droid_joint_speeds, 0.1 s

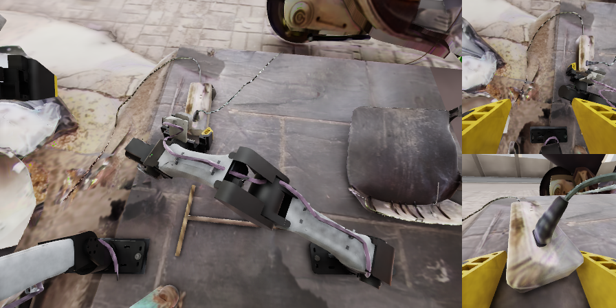R joints 65 160 130 -46 74 72, 371 113 22, 90 -34 -28, -34 -94 5, 93. L joints 12 78 95 -81 7 11, 283 351 292, 45 -2 -89, -2 -100 1, 88. Camera 54 -10 548, 39 1 -92, 1 -100 0

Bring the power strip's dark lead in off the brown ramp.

[0.15, -0.54, -0.65, 0.28, -0.14, -0.17, 0.00, 0.15, 0.11, -0.43, 0.49, 0.16, 0.05, 0.15]
